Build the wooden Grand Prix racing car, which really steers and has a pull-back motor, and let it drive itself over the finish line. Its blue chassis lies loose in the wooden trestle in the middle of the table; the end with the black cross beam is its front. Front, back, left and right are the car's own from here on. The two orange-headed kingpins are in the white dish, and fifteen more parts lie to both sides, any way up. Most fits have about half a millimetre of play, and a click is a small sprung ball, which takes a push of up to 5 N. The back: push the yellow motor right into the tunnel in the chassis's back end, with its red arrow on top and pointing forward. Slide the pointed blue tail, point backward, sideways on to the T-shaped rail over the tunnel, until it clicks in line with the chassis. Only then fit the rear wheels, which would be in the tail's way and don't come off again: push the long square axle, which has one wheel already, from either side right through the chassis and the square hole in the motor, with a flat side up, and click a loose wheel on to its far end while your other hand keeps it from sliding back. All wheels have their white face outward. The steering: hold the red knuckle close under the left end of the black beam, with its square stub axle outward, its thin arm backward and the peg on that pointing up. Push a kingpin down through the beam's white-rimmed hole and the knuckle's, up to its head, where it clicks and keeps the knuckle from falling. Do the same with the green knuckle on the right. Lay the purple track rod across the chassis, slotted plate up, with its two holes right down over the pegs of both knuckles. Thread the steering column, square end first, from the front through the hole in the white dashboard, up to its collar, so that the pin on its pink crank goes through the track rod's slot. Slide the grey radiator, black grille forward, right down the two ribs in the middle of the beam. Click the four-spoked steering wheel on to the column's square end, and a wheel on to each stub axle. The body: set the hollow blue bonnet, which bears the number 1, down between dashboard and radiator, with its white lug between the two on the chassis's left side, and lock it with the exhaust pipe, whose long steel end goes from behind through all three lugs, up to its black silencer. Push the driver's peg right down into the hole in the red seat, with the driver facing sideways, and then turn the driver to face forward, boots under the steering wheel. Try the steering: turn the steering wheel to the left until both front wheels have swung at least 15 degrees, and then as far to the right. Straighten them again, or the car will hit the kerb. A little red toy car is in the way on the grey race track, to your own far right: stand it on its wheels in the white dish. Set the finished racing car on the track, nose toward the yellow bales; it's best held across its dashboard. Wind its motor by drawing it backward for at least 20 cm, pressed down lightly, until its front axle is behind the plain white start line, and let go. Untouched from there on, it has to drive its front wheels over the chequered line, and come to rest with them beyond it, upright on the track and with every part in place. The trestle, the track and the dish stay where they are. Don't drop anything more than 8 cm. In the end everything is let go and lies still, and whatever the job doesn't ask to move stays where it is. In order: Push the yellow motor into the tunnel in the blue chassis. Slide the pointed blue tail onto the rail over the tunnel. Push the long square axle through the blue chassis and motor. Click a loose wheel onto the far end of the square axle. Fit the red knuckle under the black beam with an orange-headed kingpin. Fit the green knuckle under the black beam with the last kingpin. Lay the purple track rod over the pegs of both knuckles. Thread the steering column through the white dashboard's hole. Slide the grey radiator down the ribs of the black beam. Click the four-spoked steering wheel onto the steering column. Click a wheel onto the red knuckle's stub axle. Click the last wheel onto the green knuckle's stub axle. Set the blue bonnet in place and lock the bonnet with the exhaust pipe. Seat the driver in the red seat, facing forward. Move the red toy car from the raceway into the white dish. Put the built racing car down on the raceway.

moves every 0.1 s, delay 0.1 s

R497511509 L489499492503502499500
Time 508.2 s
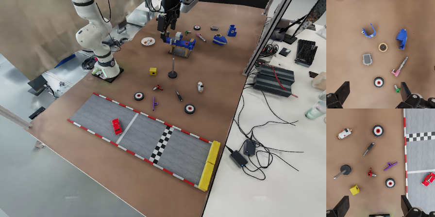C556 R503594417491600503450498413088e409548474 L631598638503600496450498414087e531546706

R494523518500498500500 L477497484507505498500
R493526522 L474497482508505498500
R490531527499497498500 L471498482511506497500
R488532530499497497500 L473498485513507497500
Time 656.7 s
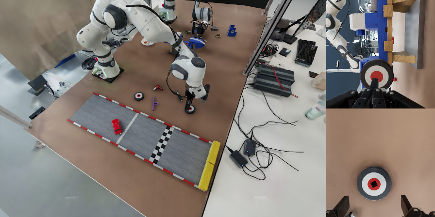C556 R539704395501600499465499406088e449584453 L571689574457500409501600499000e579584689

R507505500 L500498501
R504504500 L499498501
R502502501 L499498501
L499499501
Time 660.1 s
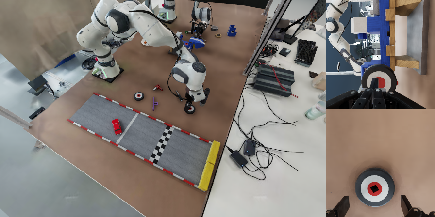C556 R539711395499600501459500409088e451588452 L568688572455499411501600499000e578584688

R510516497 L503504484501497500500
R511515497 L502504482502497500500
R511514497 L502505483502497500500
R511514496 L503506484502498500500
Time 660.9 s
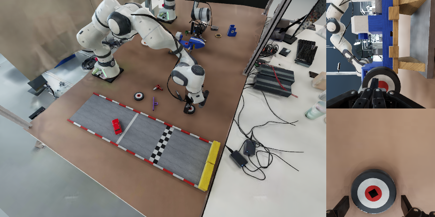C556 R539715396499600501459500409088e452590452 L566687569455499410500600499000e577584686

R512508496 L506508490502497499500
R512507496 L506508490501497499500
R512507496 L506508490501497499500
R511507496499501498460 L505507491
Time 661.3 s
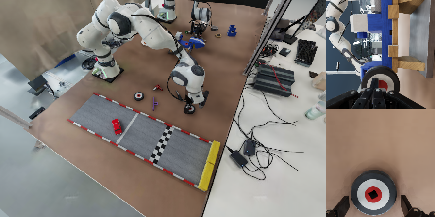C556 R540716395499600500458500409088e452591452 L567687568457500410500600500000e577584686

R508505497499501499460 L503506493
R505503497499500500460 L502505496
R502501498500500500460 L501503498
R500501499500500500460
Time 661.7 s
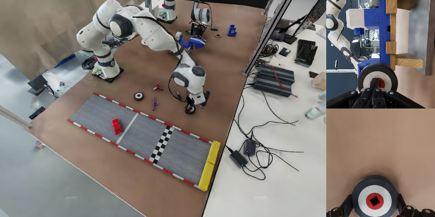C556 R542717395501600499458500409076e453593452 L567689566458500409500600500000e577585685

R498501499500500501460
R497501500
R497501500
R497501500
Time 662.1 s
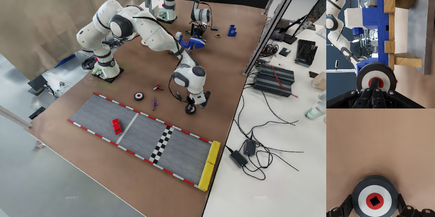C556 R543717395501600499458500409076e453593452 L568689566458500409501600500000e578586685

R497501500
R497501500
R497501500
R497501500
R497501500
R497501500
R497501500
R497501500
R498501500
R498501500
R498501501
hold
R499484503501500499490
R499468505
R499455523504496494490
R501444541507493489490
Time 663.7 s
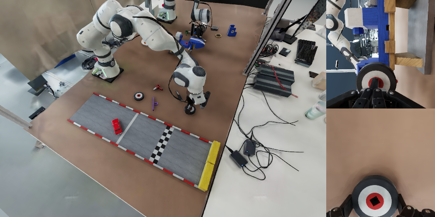C556 R542715394500600500458500409076e452591452 L568689566458500409501600500000e578586685

R501446555510490484490
R498451560511489481490
R495462550509490483490
R492468548508490483490
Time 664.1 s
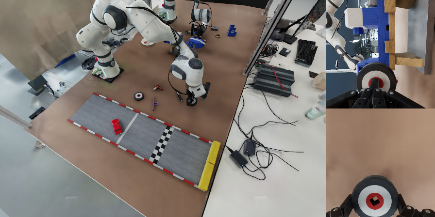C556 R544704408512599512465515407076e446581453 L568689566458500409501600500000e578586685

R493470548508490482490
R495472543507491484490
R495472544506490483490
R496471546506490482490
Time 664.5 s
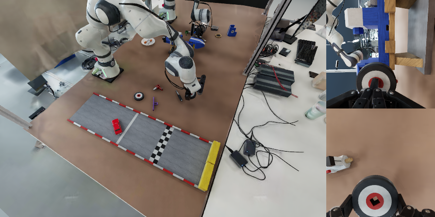C556 R543701421523594524475530408076e440575452 L568689566458500409501600500000e578586685

R496472541505491483490
R494473543505491483490
R494473544505490483490
R494475539503491484490
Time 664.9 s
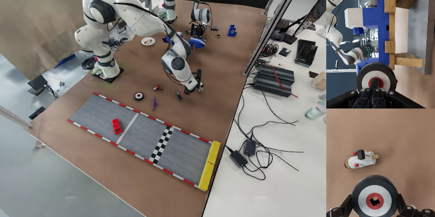C556 R544697434535586537488543410076e435571450 L567689566458500409501600500000e578586686

R494475540503491484490
R494476542503491483490
R494478537502492485490
R494479538502492484490
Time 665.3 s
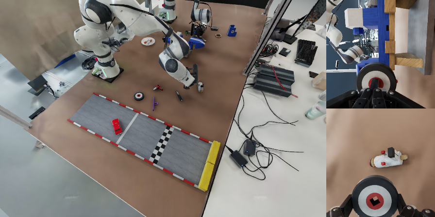C556 R544694447543576548502553415076e431569448 L567689566458500409501600500000e578586686

R494479540503492484490
R494481536502493485490
R493483538503492485490
R494484542504491484490
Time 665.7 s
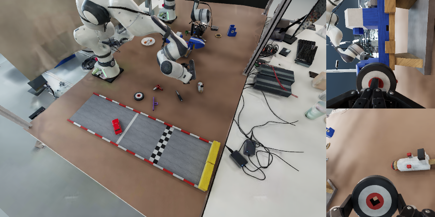C556 R544691458550566556514558419076e429569446 L567689566458500409501600500000e578586686

R494485538503491486490
R495486541504491485490
R496486543505491484490
R496487539505492485490
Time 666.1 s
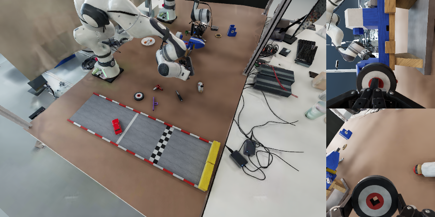C556 R544688470553554565528561426076e428570443 L567689566458500409501600500000e578586686

R496488541505491485490
R496488543506491484490
R496488538505492485490
R497488541506491484490
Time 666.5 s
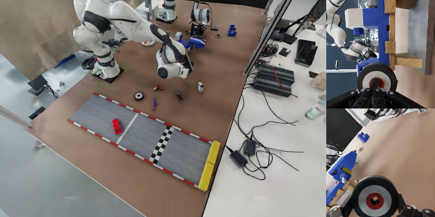C556 R544687482554541573541563434076e428574439 L567689566458500409501600500000e578585686

R497488544506491483490
R498488539505492484490
R500489541506492484490
R501488543507492483490
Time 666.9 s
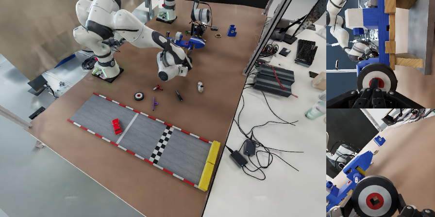C556 R543687494552528581555562444076e430580435 L567689566458500409501600500000e578585686

R503488537506493484490
R506490539506493483490
R507491542507493482490
R508492539506493484490
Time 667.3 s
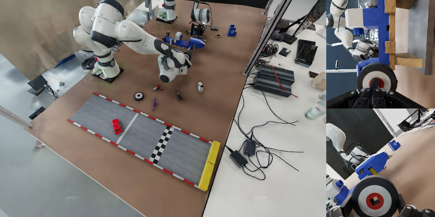C556 R543686506549513586566559454076e434588431 L567689566458500409501600500000e578585686

R509495540504494486490
R510497537503494488490
R509497534501495489490
R508496530500495490490
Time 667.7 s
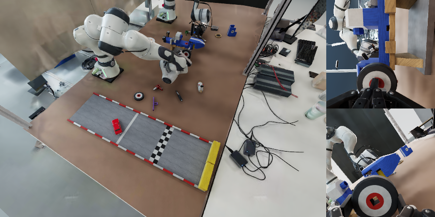C556 R544687517546502589573556461076e438597430 L567689566458500409501600500000e578585686

R507495524499496491490
R506495519498497493490
R506495514498497494490
R505495512497497495490
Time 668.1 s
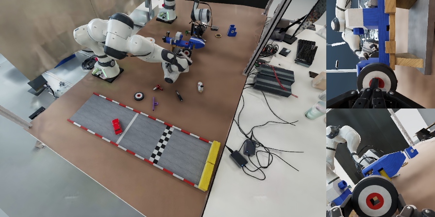C556 R546689522545498589576554463076e442603431 L567689566458500409501600500000e578585686

R505495511497498495490
R505496511496498495490
R504497512496498495490
R504496510496498496490
